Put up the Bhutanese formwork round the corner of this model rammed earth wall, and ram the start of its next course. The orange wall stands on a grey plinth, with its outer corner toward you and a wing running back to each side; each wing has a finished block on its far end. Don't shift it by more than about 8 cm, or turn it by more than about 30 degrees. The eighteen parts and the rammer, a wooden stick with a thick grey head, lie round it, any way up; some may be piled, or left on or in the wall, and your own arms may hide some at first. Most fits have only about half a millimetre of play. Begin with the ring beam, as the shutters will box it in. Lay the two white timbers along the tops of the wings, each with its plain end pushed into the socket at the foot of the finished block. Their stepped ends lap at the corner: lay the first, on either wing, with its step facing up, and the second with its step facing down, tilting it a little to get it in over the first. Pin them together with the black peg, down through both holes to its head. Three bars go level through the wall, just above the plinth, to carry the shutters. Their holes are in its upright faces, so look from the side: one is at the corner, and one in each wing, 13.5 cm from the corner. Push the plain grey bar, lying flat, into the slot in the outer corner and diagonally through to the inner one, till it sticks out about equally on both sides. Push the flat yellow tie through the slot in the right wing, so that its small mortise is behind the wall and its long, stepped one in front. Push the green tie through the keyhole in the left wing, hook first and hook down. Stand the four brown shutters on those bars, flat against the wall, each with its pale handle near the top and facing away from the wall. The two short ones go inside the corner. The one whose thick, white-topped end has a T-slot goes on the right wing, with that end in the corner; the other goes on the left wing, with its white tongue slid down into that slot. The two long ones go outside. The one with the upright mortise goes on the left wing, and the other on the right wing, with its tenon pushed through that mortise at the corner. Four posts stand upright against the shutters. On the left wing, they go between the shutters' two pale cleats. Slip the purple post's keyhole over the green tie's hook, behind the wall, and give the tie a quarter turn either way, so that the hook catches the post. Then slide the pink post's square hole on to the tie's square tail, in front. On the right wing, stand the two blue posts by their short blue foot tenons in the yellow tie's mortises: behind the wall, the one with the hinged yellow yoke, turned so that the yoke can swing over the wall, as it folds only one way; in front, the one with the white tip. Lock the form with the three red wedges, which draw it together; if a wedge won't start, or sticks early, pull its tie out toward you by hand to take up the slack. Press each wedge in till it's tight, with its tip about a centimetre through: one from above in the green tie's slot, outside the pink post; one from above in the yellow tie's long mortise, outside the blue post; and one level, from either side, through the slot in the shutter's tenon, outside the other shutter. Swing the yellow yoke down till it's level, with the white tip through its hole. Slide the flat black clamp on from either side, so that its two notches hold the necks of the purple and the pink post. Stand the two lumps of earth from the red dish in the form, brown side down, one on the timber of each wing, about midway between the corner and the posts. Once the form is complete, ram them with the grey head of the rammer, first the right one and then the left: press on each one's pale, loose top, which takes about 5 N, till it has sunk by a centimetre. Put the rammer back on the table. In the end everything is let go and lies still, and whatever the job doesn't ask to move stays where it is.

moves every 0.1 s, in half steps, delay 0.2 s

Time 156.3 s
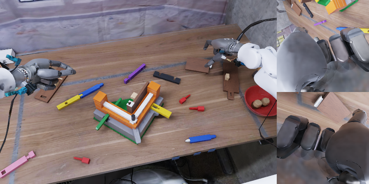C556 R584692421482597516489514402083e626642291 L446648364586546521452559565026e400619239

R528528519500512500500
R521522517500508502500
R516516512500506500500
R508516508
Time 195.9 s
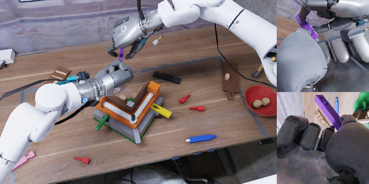C556 R487649383484596522597520486026e596601329 L487649371505517598600506493012e409636243

R506460493
R503478497
R500490498
R502500500
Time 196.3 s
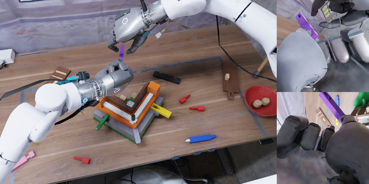C556 R488641382483596522597520487026e598598329 L487649371505517598600506493012e409636243

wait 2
L500498502499494494491
L501496504497490485491
L506504501495484478491
L505510503494480474491
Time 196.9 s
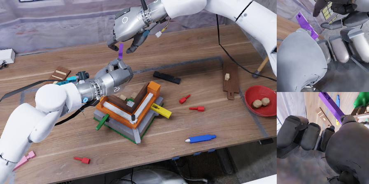C556 R488640381483596523597520487026e598598329 L487648371503517598600503496012e409637242

L508516500490480473491
L508518502490478471491
R504504507495506503500 L507516504488476471491
R507510512490514508500 L510520500486478470491
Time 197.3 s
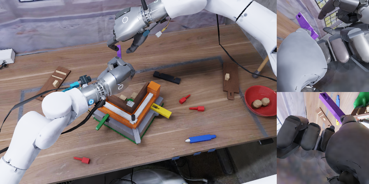C556 R489640382483596523597520487026e598598329 L487649373492522597598486511012e414644240

R512526519485522511500 L510518502486478472491
R512540517481524512500 L508518502484478474491
R512550517478524513500 L510518502481478475491
R512552519476526513500 L509516504481478475491
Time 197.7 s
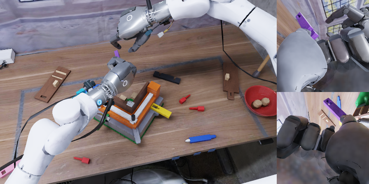C556 R490643385480596518594524474026e601601328 L487653374481534592590469530012e422652238

R514554520475528511500 L509514504479480475491
R512554517475528511500 L509516506477480476491e540522524
R512554517475526511500 L504516509476480478491e538516529
R510554517473526510500 L506514510476482480491
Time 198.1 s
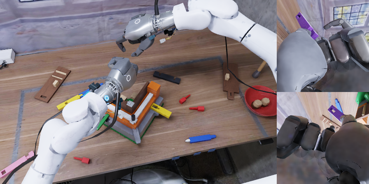C556 R493653391474596506584526452026e605609325 L488657375475552582577460549012e431658240

R512554519473528508500 L506516508474484480491
R514556520472528506500 L504514509472484481491
R514558518472526506500 L502514511471486483491
R512560519472526506500 L503512513471488483491
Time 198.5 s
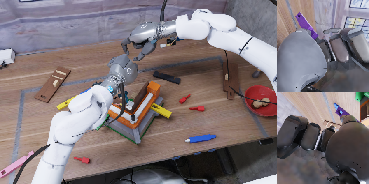C556 R496663395468595494571520433026e606615323 L488662375474570566564461567012e439661247

R508558516474524504500 L501516513469488484491
R507554514474520504500 L500518510468490486491
R504550509481516504500 L500520510468492486491
R504546509485512503500 L498522510468494488491
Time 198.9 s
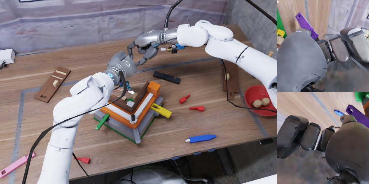C556 R499674399463591483557509419026e605620321 L489668376478586545553472580012e446661256

R500528502491506502500 L498510510481498493491
R499512498 L498508510484500496491e489478530
R497502497 L498518501481500495491e483476529
R497500497 L491520502482498498491
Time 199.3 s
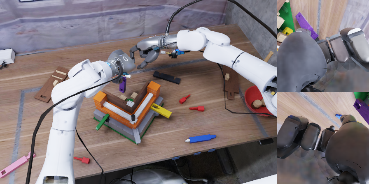C556 R500681401460589479551502414026e602623321 L489672377484595527549484586012e449657265

R497500497 L493514503490498500491
R497500497 L498512500494500499491
R497500497 L501512496e481492502
R497500497 L497514497496502499491e477490501
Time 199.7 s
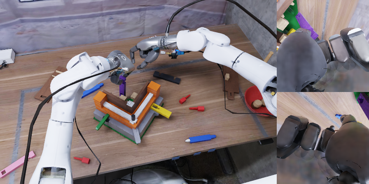C556 R500681401460589478551502414026e602623321 L488676377485597517548492588012e447654268

L493516496496500501491
L494512499496500501491
L499506498
Le489494502
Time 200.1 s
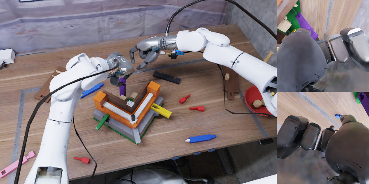C556 R499681400460589478551502414026e602623321 L488678376487598514548494588012e444653268

Le489494502
hold
hold
L502496500
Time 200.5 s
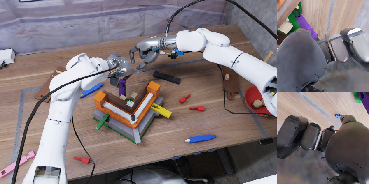C556 R499681400460589478551502414026e602623321 L487679376486598513548495588012e443653268

hold
hold
hold
hold
